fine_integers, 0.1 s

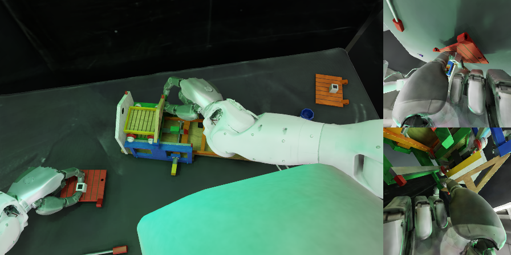R 557 61 126, 32 70 -64, -95 27 -18, 13, tips -42 -84 195, -42 -105 195, -25 -78 97, -5 -81 92, 14 -86 82. L 380 319 42, 4 -44 -90, 99 -13 11, 17, tips -44 81 193, -44 108 194, -27 76 99, -5 78 94, 13 84 84. Camera 159 60 799, 41 -7 -91, -17 -98 0
55728,6124,12590,-14706,17880,4701,1259,-4236,-8387,19511,-4167,-10456,19539,-2521,-7800,9689,-465,-8089,9150,1356,-8625,8167,38012,31895,4249,20840,17796,-3721,1722,-4401,8101,19334,-4425,10762,19392,-2651,7611,9855,-547,7843,9396,1283,8424,8394

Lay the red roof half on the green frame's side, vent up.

55738,6121,12589,-14707,17873,4699,2238,-4264,-8331,19540,-4163,-10445,19534,-2524,-7806,9683,-465,-8089,9150,1356,-8626,8166,38006,31893,4260,20847,17796,-3730,170,-4409,8082,19343,-4428,10768,19394,-2651,7611,9855,-547,7843,9395,1277,8435,8384
